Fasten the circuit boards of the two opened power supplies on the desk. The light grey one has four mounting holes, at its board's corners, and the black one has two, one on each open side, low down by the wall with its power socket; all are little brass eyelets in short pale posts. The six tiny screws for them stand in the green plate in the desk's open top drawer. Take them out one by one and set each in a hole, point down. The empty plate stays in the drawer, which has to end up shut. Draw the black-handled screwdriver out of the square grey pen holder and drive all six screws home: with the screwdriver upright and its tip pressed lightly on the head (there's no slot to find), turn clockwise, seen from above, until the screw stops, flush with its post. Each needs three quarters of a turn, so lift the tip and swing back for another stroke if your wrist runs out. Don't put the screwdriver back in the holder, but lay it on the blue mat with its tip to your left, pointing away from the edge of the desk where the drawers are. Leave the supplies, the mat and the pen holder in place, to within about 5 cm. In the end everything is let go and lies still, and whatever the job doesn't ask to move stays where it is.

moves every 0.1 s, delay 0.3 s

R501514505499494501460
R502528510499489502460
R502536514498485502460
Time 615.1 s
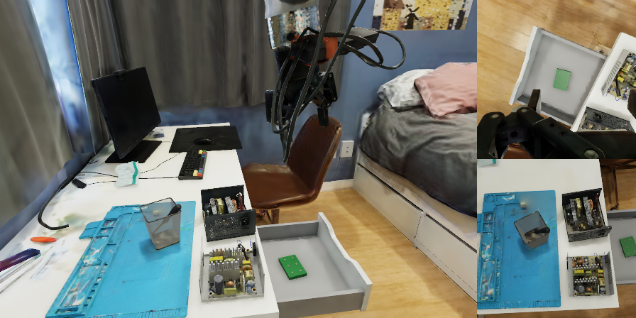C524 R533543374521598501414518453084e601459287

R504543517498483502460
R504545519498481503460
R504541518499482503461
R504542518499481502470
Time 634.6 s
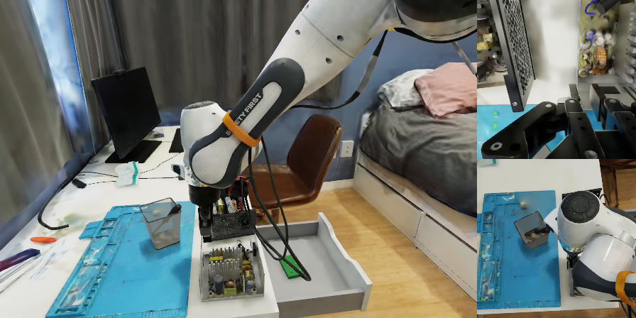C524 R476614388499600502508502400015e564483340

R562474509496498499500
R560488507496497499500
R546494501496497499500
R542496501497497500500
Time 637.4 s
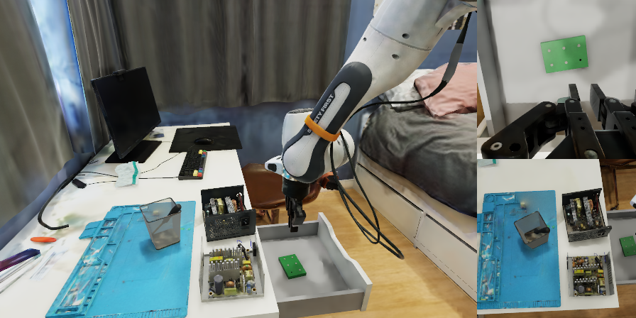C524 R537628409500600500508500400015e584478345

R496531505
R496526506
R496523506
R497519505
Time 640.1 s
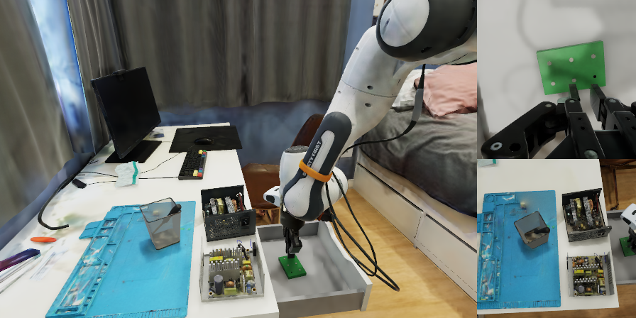C524 R536653410501600499508499400015e577495359

R498515504
R498511504
R498509503
R498508503
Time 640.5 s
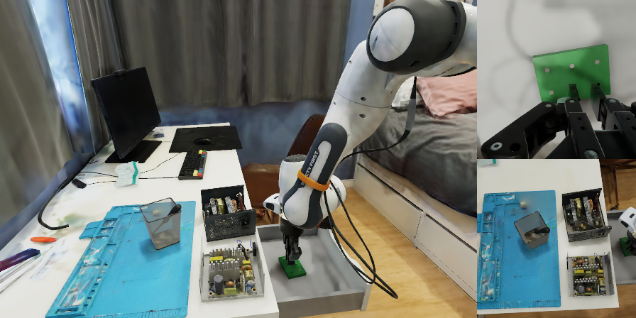C524 R537659410501600499509499400015e575499361

R499507502
R499506502
R499505502
R499504502
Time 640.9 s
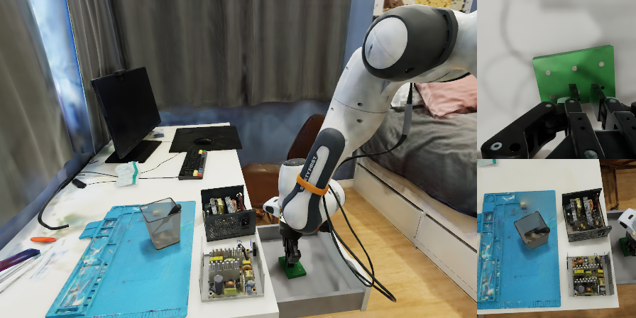C524 R536662410501600499509499400015e575502363

R499503502
R499503502
R499502502
R499501502
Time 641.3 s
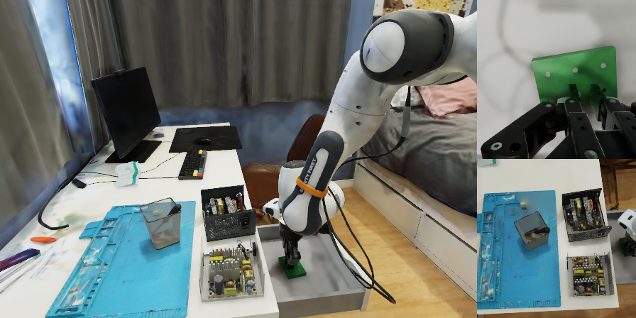C524 R536663410501600499509499400015e574503363

R499501502
R499501502
hold
hold
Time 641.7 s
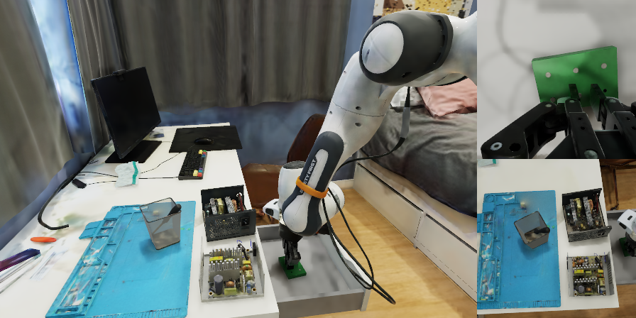C524 R536664410501600499509499400015e574503363

hold
hold
hold
R500501500500500500486
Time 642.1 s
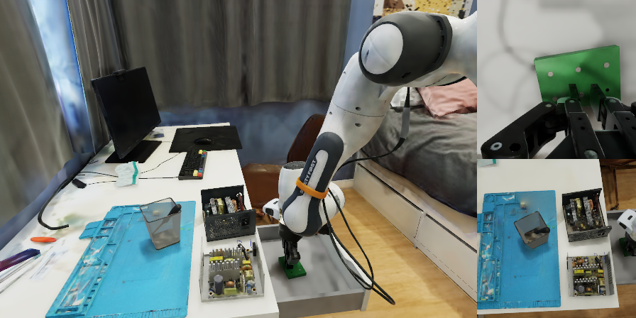C524 R536664411500600500508500400015e574503363

R500501500500500500486
R501501499500500500488
hold
hold
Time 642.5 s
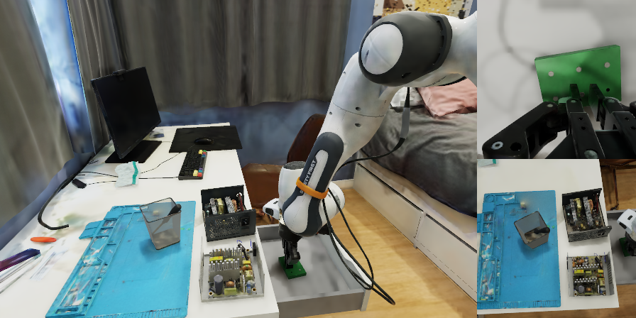C524 R536664411500600500508500400008e574503363

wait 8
R501500498
R502498497
R502496497
R502493496
R502482497
R502471497
R501447498
R500424499
R501407498
R505423496
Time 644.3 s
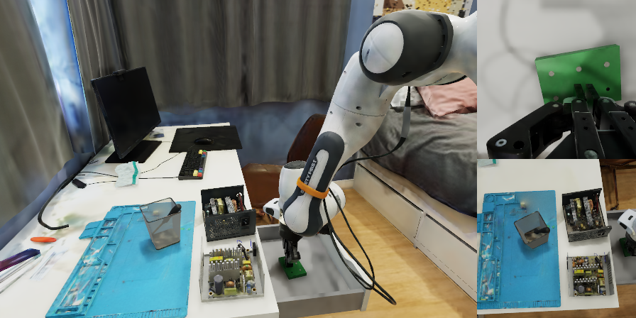C524 R536662411500600500509500400004e575501362

R508421493
R508421490
R507414489
R503408486497498500497
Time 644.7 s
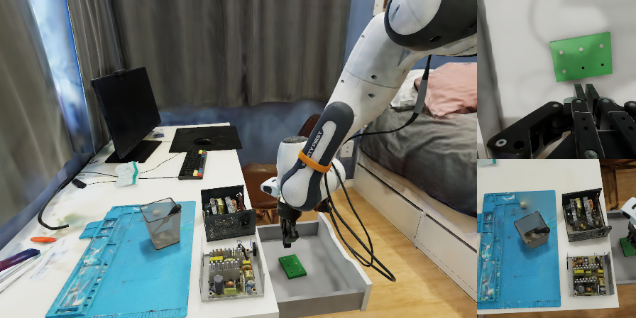C524 R534646413500600502509502400004e578491356

R504428486498497500497
R502429481498497500497
R492435470498497500497
R482433461497497500497
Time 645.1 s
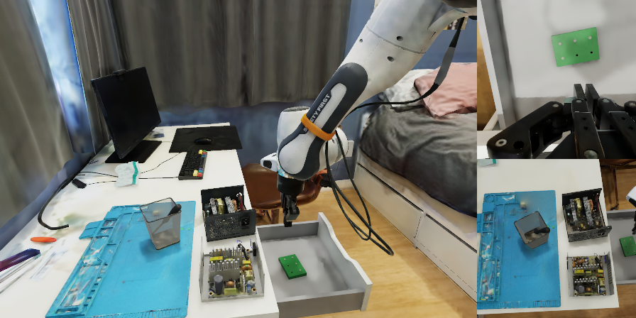C524 R534626413500600501506501400004e584479347

R475444455498497500497
R474457454498498499497
R475470454
R483480463
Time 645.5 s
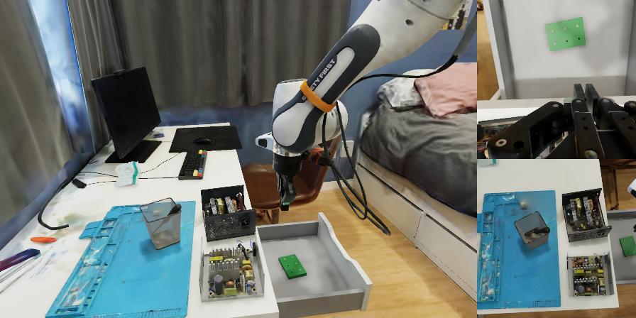C524 R530608409499600501506501400004e587470335

R482486464
R481489463
R476491460
R480490465
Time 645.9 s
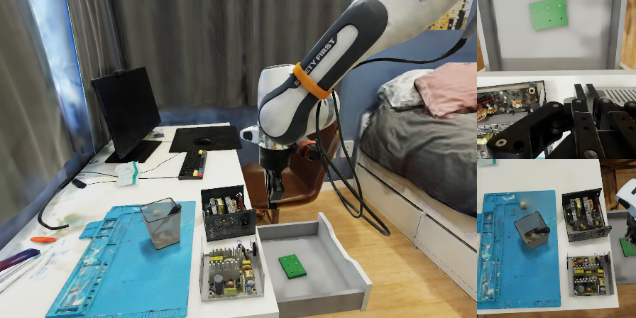C524 R519599397500600501509501400004e586466326

R479490465
R478491465
R475491462
R481492468
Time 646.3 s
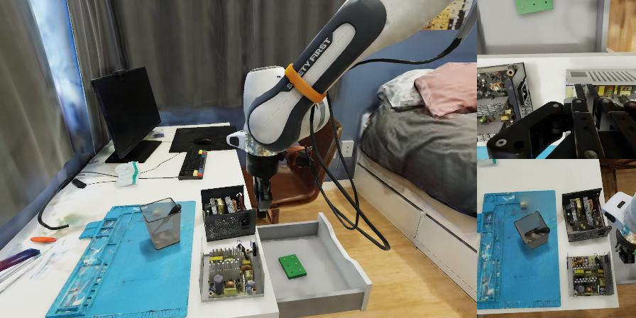C524 R511600388500600500509500400004e584466324

R480493468
R479494468
R475495466
R479495471
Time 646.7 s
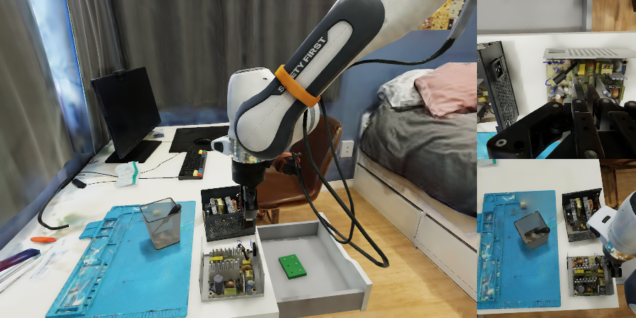C524 R502599378499600500508500400004e582466322

R477496471
R474497472
R471498471
R474498475
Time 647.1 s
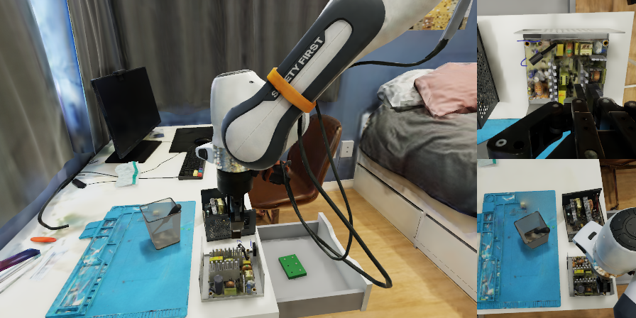C524 R495600369499600500508500400004e580466321

R479504481
R485509487
R488511491
R489511494
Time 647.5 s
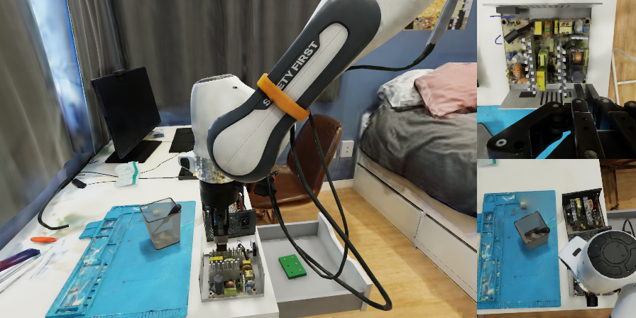C524 R488601360499600500508500400004e577467321

R489509496
R490506497
R491504498
R492502499
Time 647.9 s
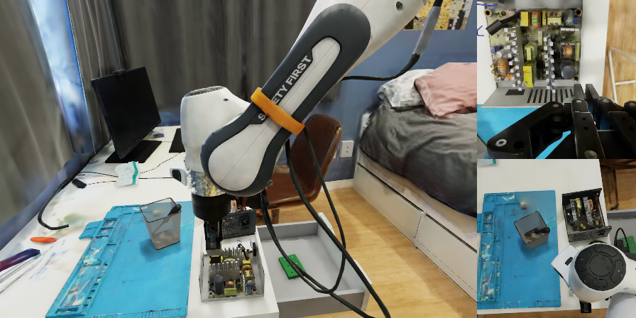C524 R485605356501600499508499400004e574469324

R492502499
R493501499
R494499500
R495497501
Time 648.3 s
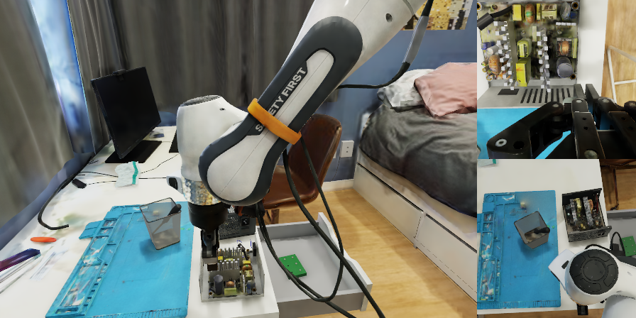C524 R483608355501600499508499400004e572471326

R496495502
R496494503
R497495502
R499496501
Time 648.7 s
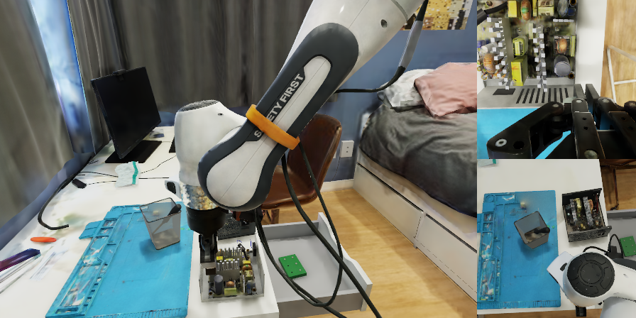C524 R482610354500600499508499400004e571472327

R501497500
R502498500
R503499500
R503499500
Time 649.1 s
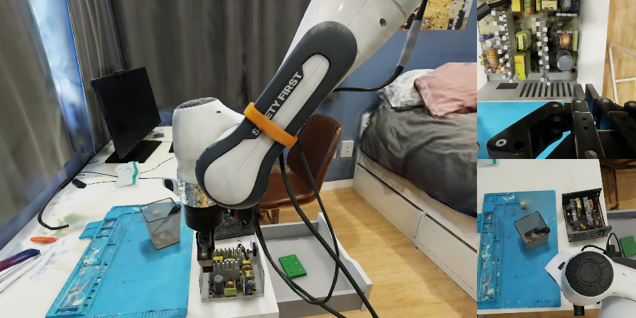C524 R481609355500600499508500400004e571472327

R503499500
R503499500
R502498500
R501498500
R501498500
hold
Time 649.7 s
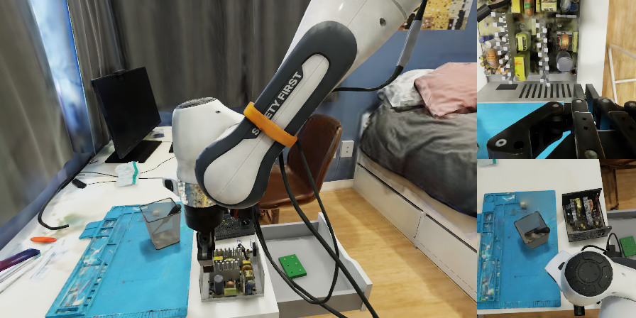C524 R481609355500600499508499400004e571472327

hold
hold
hold
hold
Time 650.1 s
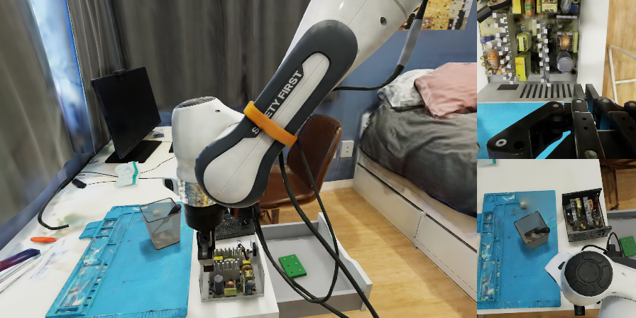C524 R481609355500600500508500400004e571472326

hold
R501508500
R501516500500499501497
R501525500
R498532500
R495528499
R493528499
R492526499
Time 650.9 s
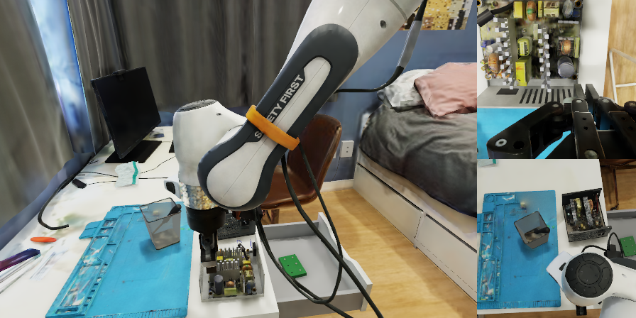C524 R483610355502600500509500400004e570472327

R491524500
R491520500
R491518501
R490517501
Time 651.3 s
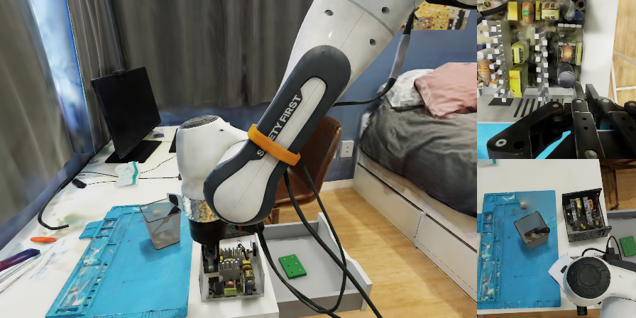C524 R484617355502600500510500401004e568475330

R490516501
R490515501
R490515501
R490515501
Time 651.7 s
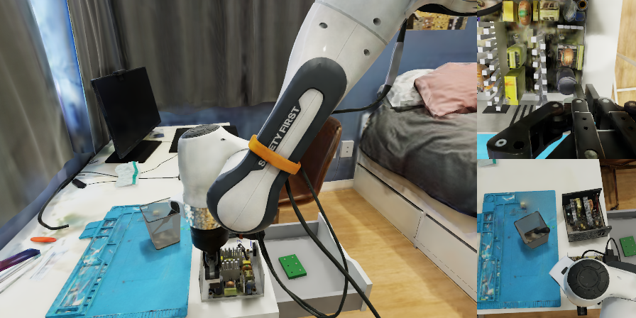C524 R484621355502600500510500401004e566476331

R490512501
R490510500
R490508500
R490507501
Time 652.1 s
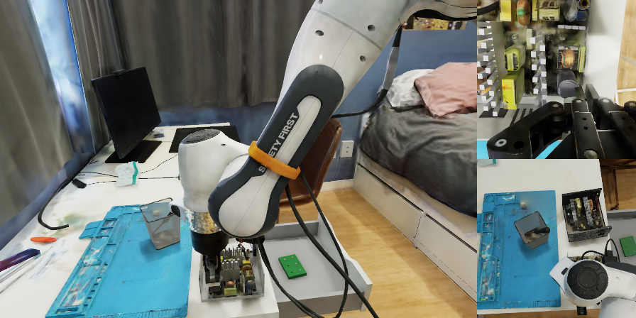C524 R484623355502600500510500401004e565477332

R490507501
R491507501
R492507500
R495506500
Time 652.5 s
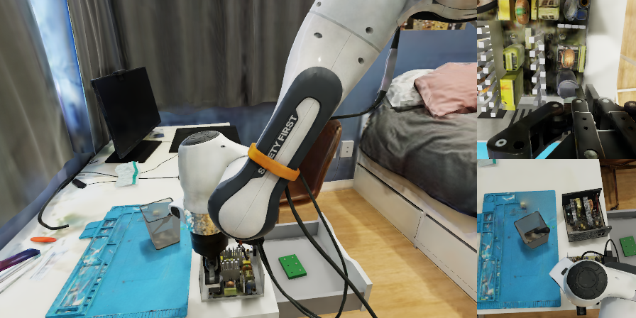C524 R483624355502600500510500401004e564478333

R497503500
hold
hold
R500498500
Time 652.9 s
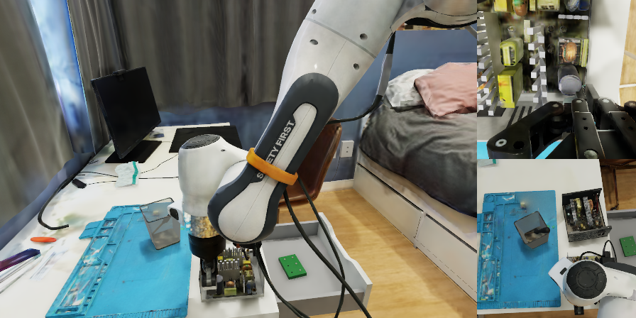C524 R482626355500600500509500400004e563479334

hold
R501499500
R502499500
R502499500
R502499500
R502499500
R502499500
R502499500
R502499500
R502499500
R502499500
R502499500
R501499500
R502499500
R502499499
R502499499
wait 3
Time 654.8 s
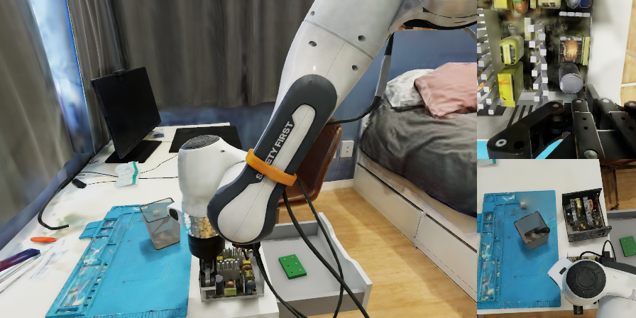C524 R481626355499600500509500400004e563480334

hold
hold
R499500500
hold
hold
hold
hold
hold
R499500501
R498500501
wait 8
R501503499
R502504499
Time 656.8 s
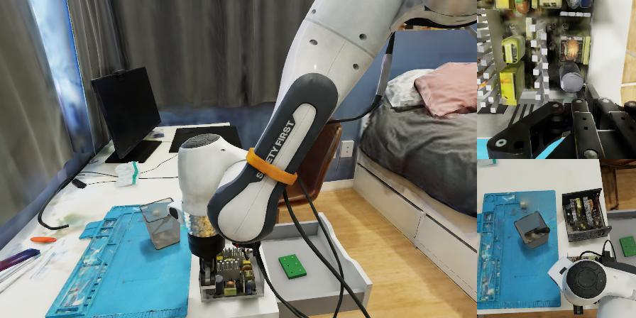C524 R481625355499600500509500400004e563479334

R502505499
R501506499
R501507499
R501507499
R501506500
R500505501
R500504501
R499503501
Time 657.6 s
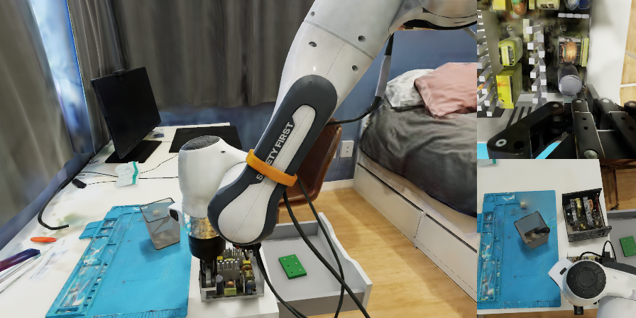C524 R482626355500600499509499400004e563480334

R499503501
R499503500
R499502500
R499502500
hold
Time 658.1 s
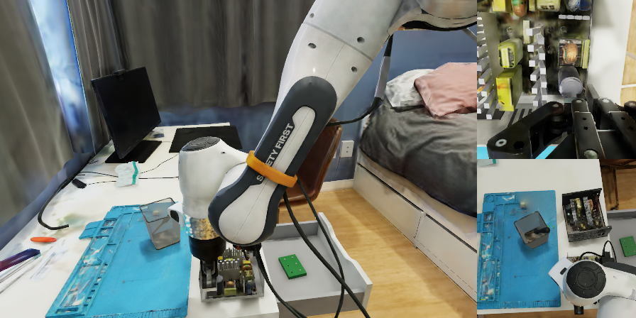C524 R482627355500600500509500400004e563480334

hold
hold
hold
hold
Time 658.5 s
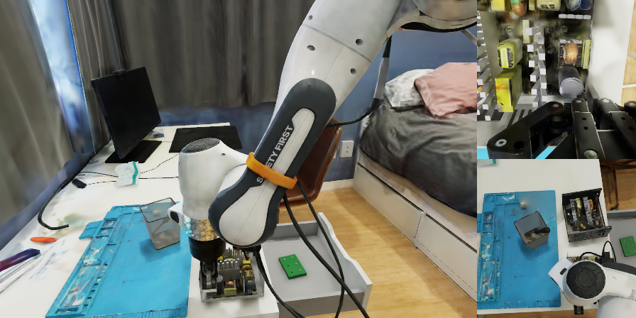C524 R482627355500600500509500400004e563480335

hold
R500499499500500500514
R500499499500500500511
R500497500500500500510
R500495500
R500487500
R500479500
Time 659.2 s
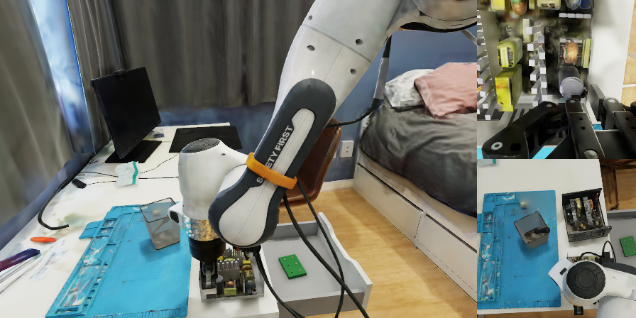C524 R481627355500600500509500400014e563480335

R501461500
R503444498
R507429499
R512420501
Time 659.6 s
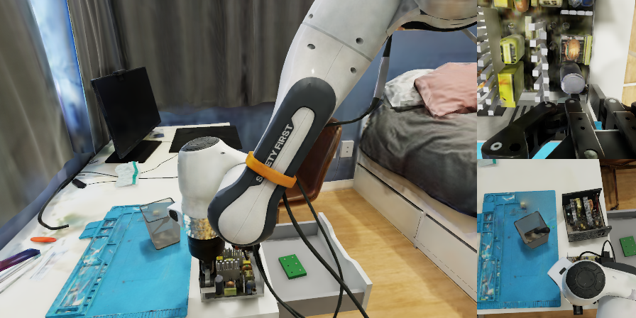C524 R481627355499600500509500400015e563480334

R524423513499498498500
R536429523499497498500
R544452531499497497500
R548472532499497497500
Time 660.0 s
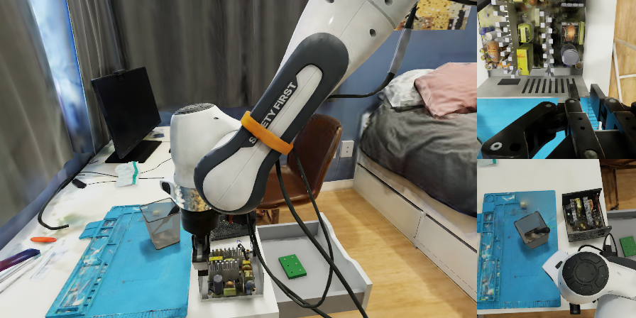C524 R478611356498600500507501400015e569474329

R547487530498497498500
R537495518497497498500
R535497518497497498500
R535496520497497499500
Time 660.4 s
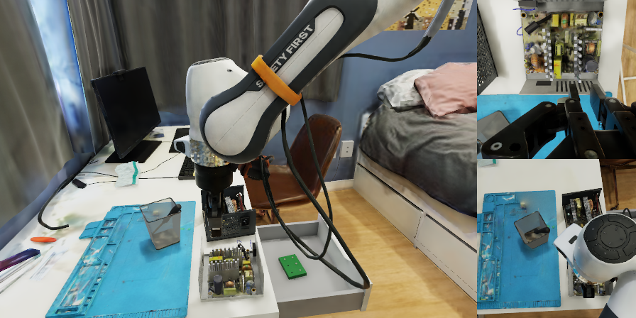C524 R487594368498600502507502400015e578466321

R538495525498497499500
R532494520498498499500
R532494521498498499500
R533494521498497499500
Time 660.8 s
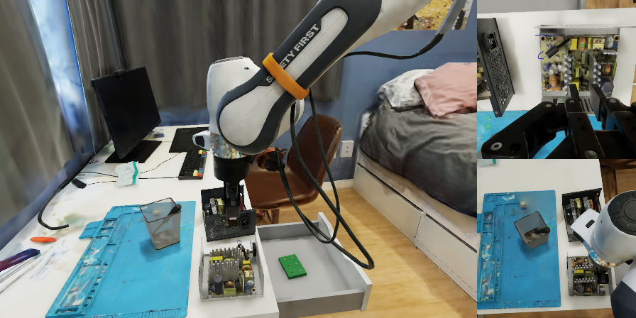C524 R494594375499600502507502400015e580466321

R536494525498497499500
R530494519497497500500
R531495520497498500500
R531496522497498500500
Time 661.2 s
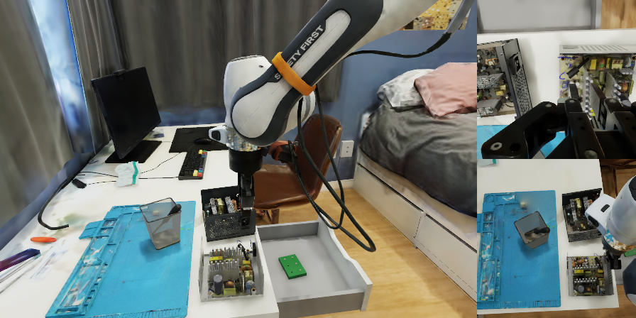C524 R503594386500600502507502400015e583466322

R533496527497497500500
R526495520497497500500
R525500522497497500500
R524505523497497500500
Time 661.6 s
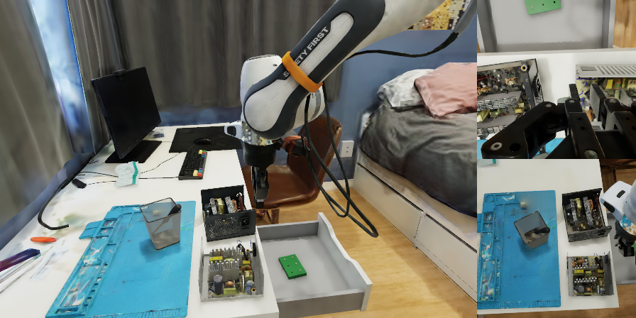C524 R510595393500600502507502400015e584466324

R527509527497497501500
R521509522497497501500
R520516523497497501500
R517522524498497501500
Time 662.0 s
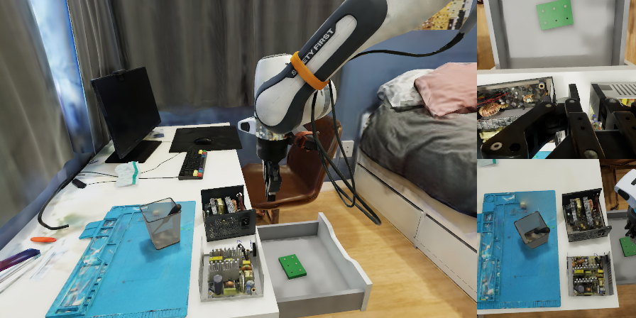C524 R519595401500600503507503400015e586466325

R519529527498497501500
R514524521498497501500
R512529519498497501500
R509534516499497501500
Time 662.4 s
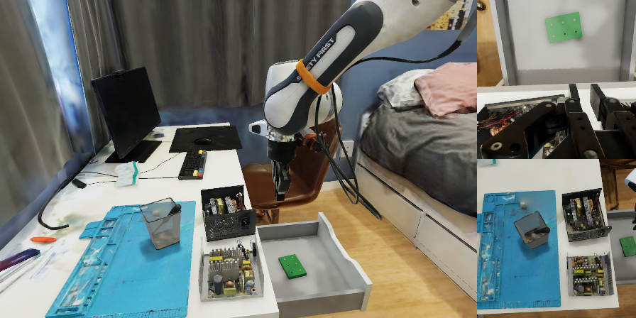C524 R526600409501600501506501400015e587468331

R509540516499496501500
R507532512499497501500
R504535510499497501500
R502538508499497501500
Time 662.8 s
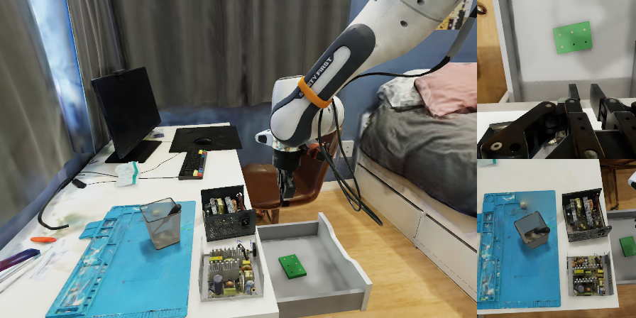C524 R531609414501600501506501400015e586472338

R501543507
R500534505
R498536504
R496538504
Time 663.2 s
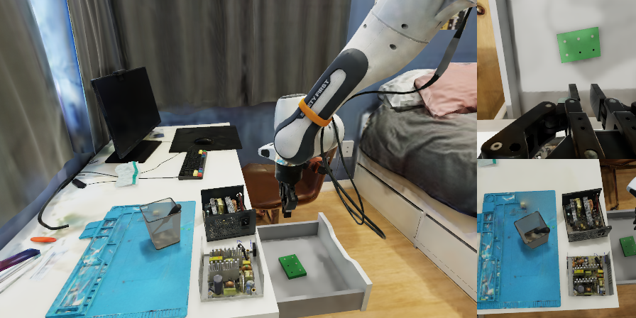C524 R533620417501600500508500400015e585478345

R496541504
R496535503
R496532503
R496527504
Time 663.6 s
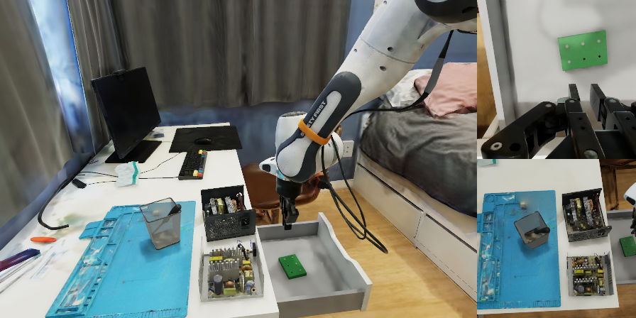C524 R534632417501600500509500400015e583484352

R497523505
R497519504
R497516504
R497512504
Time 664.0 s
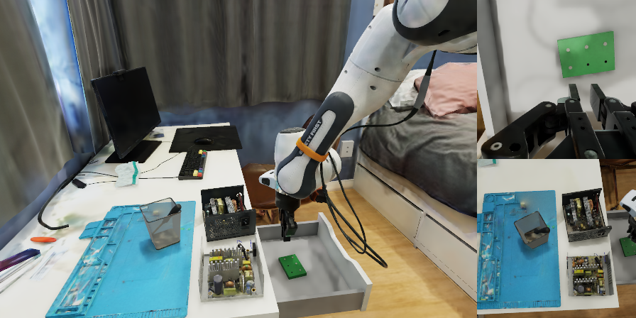C524 R533642417501600499510499400015e581490357

R497510504
R498509503
R498509503
R498509503
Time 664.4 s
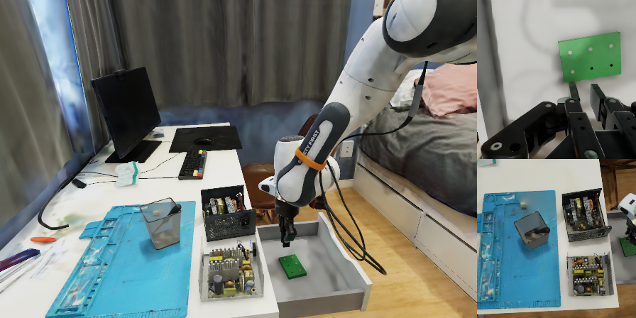C524 R533647417501600499510499400015e580494359

R498507503
R498504503
R498501503
R498499503
